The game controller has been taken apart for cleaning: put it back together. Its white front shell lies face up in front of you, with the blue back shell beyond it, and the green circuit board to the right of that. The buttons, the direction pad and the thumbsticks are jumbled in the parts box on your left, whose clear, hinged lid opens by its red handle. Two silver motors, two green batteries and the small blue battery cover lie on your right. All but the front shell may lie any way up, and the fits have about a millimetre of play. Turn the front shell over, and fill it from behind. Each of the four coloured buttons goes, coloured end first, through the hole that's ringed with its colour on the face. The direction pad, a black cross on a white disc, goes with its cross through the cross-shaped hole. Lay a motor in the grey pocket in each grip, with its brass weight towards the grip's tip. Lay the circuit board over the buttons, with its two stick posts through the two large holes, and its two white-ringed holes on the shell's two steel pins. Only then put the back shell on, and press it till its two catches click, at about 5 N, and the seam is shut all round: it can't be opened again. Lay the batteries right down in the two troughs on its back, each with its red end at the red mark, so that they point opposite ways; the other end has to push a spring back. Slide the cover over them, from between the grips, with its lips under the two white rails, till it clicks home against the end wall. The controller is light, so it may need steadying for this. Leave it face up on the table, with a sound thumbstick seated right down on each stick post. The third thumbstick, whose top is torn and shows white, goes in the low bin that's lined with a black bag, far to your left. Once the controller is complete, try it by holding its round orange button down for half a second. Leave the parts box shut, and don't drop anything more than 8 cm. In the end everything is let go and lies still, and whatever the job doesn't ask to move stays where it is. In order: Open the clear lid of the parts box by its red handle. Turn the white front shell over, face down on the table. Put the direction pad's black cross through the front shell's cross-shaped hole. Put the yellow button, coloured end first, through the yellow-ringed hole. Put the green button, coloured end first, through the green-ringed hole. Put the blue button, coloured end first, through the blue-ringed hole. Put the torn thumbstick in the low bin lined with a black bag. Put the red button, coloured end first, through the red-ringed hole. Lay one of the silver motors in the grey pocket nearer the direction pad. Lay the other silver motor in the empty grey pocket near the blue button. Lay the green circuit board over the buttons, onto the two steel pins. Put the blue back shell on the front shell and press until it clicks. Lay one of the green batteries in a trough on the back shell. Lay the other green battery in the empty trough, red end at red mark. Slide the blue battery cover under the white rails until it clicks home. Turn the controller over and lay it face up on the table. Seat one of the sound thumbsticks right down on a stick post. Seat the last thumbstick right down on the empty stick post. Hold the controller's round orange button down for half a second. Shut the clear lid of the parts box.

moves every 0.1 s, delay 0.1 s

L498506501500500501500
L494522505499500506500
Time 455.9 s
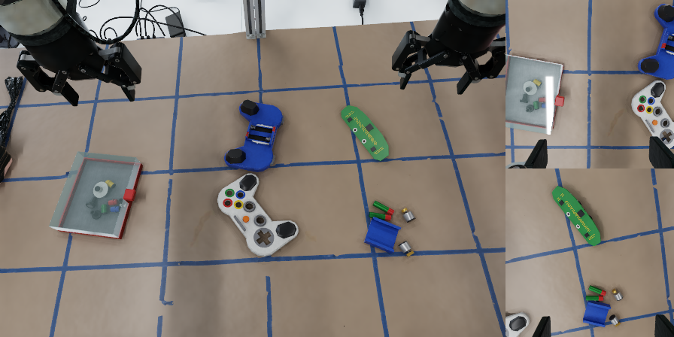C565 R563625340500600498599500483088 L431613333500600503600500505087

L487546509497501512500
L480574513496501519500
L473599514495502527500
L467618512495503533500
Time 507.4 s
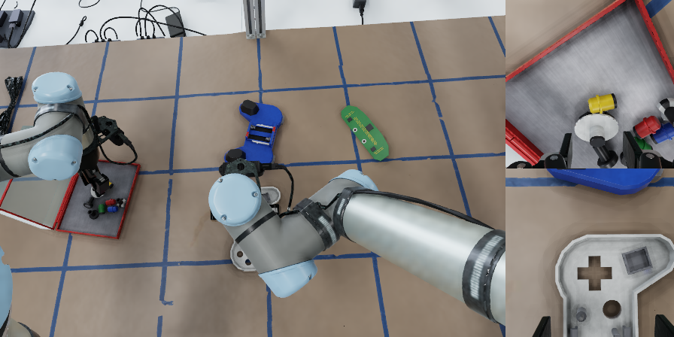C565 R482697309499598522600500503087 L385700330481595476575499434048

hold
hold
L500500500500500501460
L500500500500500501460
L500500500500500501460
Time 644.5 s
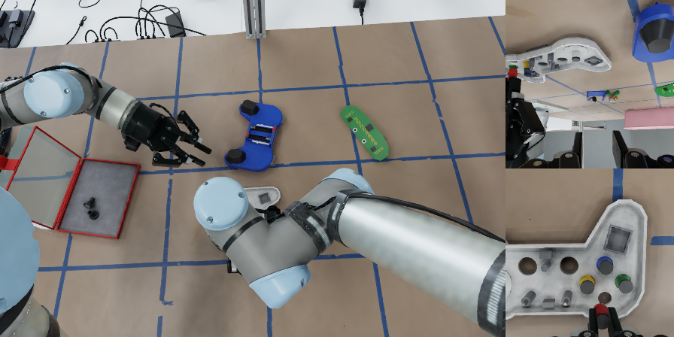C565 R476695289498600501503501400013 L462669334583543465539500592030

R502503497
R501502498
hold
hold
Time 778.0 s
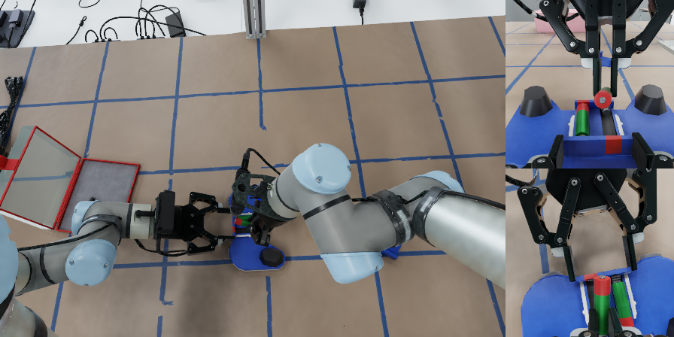C565 R483688301461592500510505599013 L475694304595531503503499400062

R495508498505487502490
R497505499503493501490
R498503499501497501490
hold
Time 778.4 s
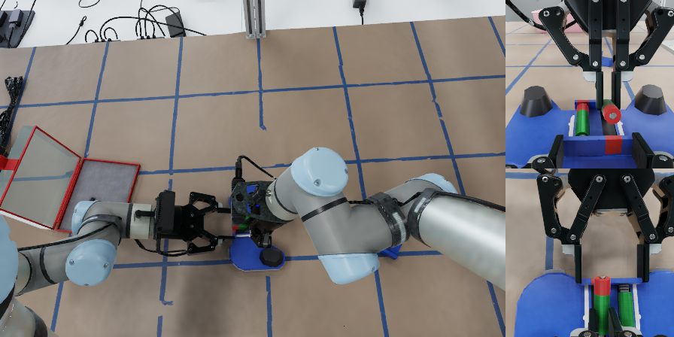C565 R482690301459591499497500600013 L475694304595531503503499400062

hold
hold
hold
hold
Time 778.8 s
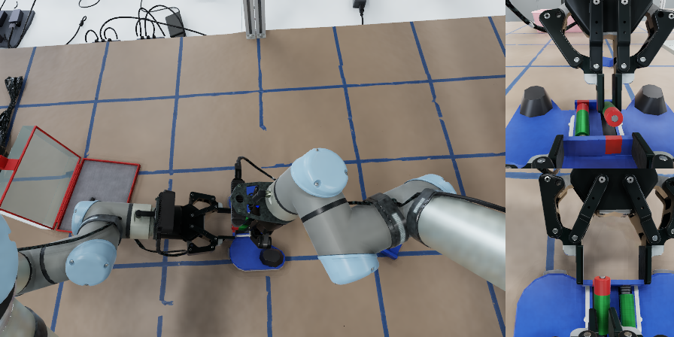C565 R482691300459591499496500600013 L475694304595531503503499400062

hold
R501502500
R502504500
R502506500
R501505500
R502505500
R502505500
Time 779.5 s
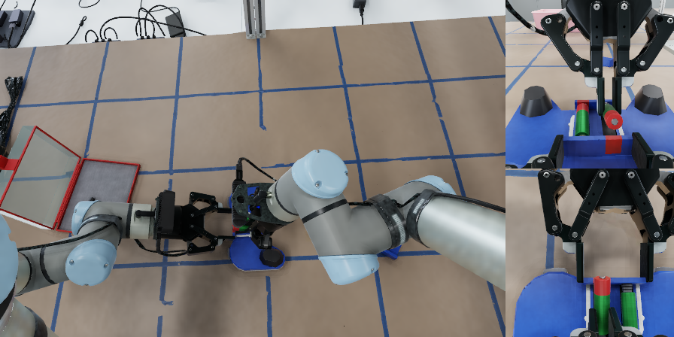C565 R482692300459591499497500600013 L475694304595531503503499400062

R502505500
R502504500
R502503500500499498490
R503502501500499496490
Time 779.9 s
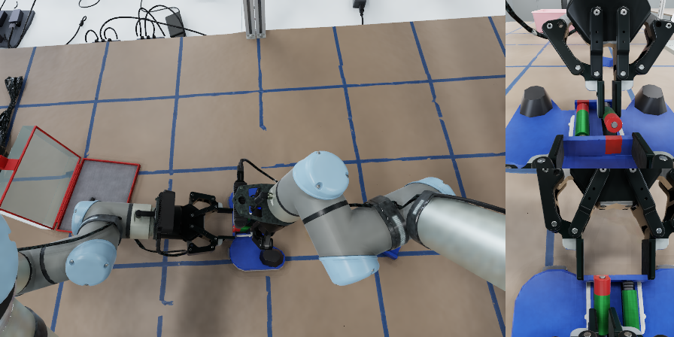C565 R483693300459591499497500600013 L475694304595531503503499400062

R504501501500500495490
R504500501500500494490
R504500501501500494490
R504500500501500495490
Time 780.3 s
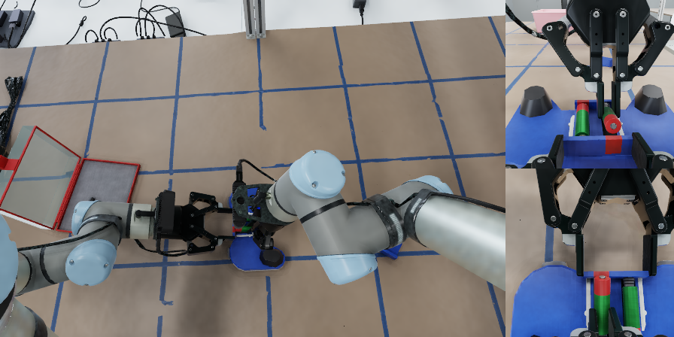C565 R483694300462593498496500600013 L475694304595531503503499400062

R503500500501500491490
R502500500501500488490
R502500501501500484490
R501501501501500482490
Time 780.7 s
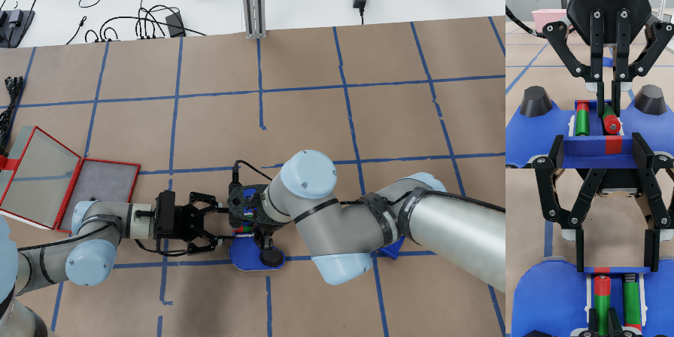C565 R484694300468595499497500600013 L475694304595531503503499400062

R501502501501500480490
R501502501501500479490
R501501500501500481490
R501501500500500483490
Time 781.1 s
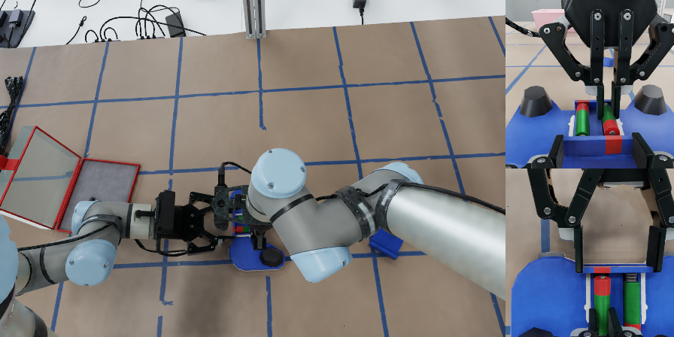C565 R484694300484599500497500600013 L475694304595531503503499400062

R500501500500500487490
R500501500500500489490
R500501500500500492490
R500501500500499494490
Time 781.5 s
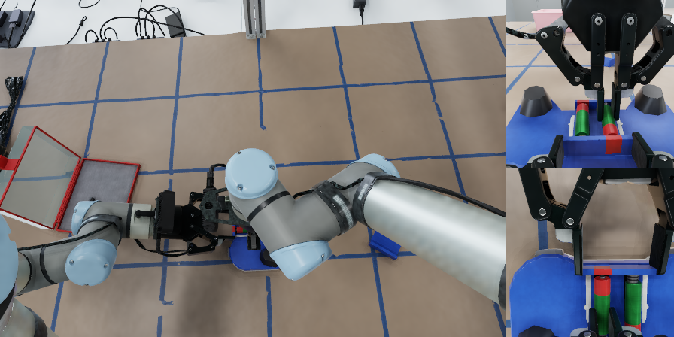C565 R485695300496600500497500600013 L475694304595531503503499400062

R500501500500499496490
R500502500
hold
hold
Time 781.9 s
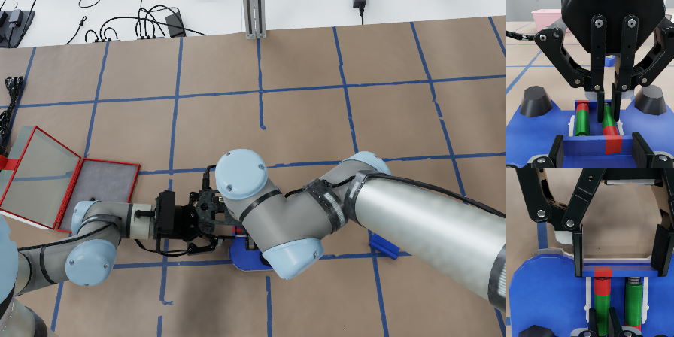C565 R485695300499600500496500600013 L475694304595531503503499400062

hold
hold
hold
R501500499500500499514
R501499498
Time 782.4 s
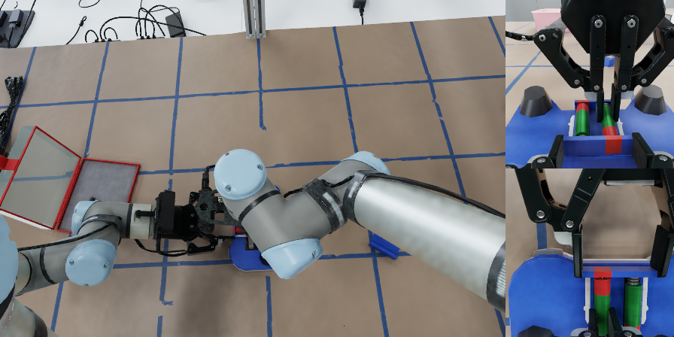C565 R484695300500600500496500600013 L475694304595531503503499400062

R503493498
R504488499
R506482499
R506478501501500500490
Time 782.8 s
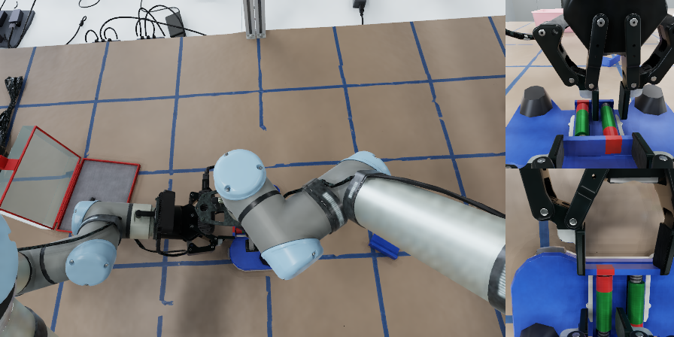C565 R485694300501600500496500600027 L475694304595531503503499400062

R506479501501500500490
R504484501501500500490
R503489501
R501493501
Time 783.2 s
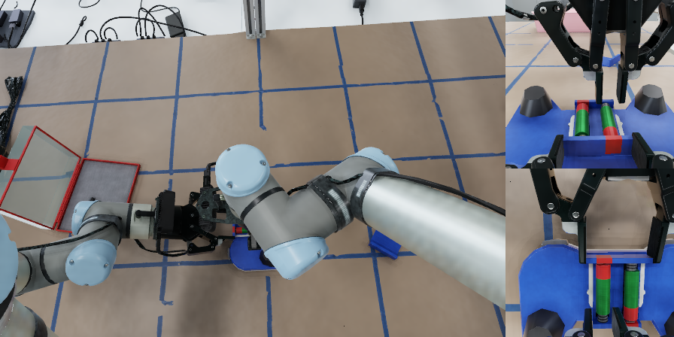C565 R486690300501600500496500600019 L475694304595531503503499400062

R500495501
R500497501
hold
hold
